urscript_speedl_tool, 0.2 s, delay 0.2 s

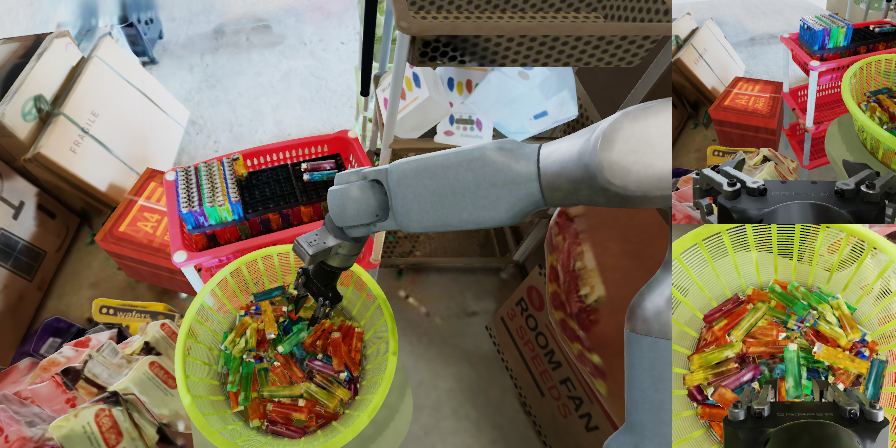R -62 747 286, -33 91 -27, -63 0 78, 37. L -418 658 39, 4 59 81, 100 2 -7, 104. Camera 1378, 0 83 56, 100 0 0

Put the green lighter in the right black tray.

speedl(in_tool([-0.001, 0.001, 0.094, 0.01, -0.01, -0.07]), a=5) # right
rq_move(164) # right
speedl(in_tool([0.000, 0.000, 0.000, 0.00, 0.00, 0.00]), a=5) # left
rq_move(0) # left
